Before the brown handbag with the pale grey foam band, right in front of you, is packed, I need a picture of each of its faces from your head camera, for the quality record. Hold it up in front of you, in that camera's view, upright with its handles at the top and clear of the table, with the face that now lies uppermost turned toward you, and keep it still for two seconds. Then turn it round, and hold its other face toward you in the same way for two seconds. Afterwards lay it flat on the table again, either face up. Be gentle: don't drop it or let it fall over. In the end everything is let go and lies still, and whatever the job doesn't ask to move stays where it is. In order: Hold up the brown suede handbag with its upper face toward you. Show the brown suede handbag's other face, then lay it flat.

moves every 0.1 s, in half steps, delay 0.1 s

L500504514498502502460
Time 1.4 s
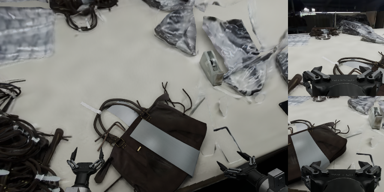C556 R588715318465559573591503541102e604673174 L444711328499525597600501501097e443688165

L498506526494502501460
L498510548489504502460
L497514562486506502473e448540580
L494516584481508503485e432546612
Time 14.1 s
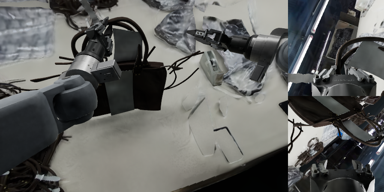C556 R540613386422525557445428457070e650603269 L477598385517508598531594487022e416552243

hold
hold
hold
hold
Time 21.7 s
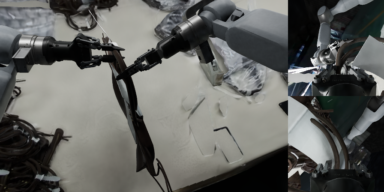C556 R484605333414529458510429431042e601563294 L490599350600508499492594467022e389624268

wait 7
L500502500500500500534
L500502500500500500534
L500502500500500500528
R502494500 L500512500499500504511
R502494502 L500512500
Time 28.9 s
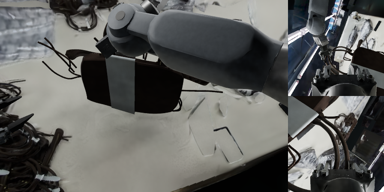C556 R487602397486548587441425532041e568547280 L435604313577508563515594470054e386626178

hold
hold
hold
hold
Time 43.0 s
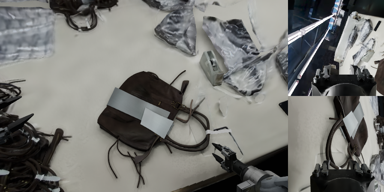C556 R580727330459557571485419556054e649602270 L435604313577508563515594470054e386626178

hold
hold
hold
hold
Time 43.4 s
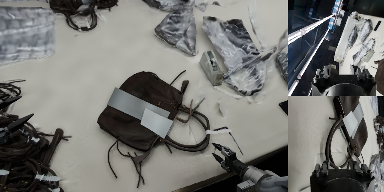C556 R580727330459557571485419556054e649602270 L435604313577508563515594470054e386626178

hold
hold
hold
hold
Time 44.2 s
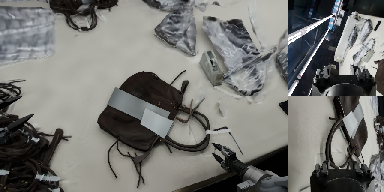C556 R580727329459557571485419556054e649602270 L435604313577508563515594470054e386626178

done
